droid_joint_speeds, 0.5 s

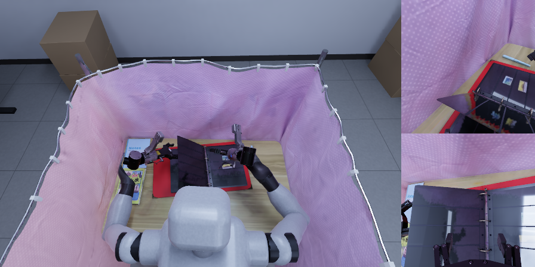R joints 33 32 -33 -105 115 41 -57, 504 -61 176, 53 50 -69, 10 -84 -53, 71. L joints -20 32 12 -85 -11 29 -53, 539 166 132, 52 -70 -49, -80 -60 0, 71. Camera -123 -12 1240, 57 3 -82, 1 -100 -3

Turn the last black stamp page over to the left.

[-0.13, 0.23, -0.15, 0.18, -0.77, 0.09, 0.39, 0.00, 0.22, 0.08, 0.01, 0.14, 0.10, -0.15, 0.07, 0.00]
